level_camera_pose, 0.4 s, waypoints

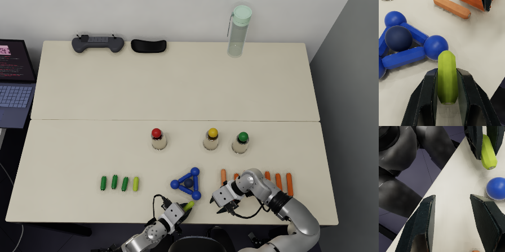R 77 949 152, -59 71 -39, -54 1 84, 34. L -15 982 153, 66 47 58, 66 -1 -75, 17. Camera 1020, -1 91 42, 100 1 0
R519737288441571461446501584034 L496745288566547558566499425017

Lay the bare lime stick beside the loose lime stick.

L476743297535556575591497459014
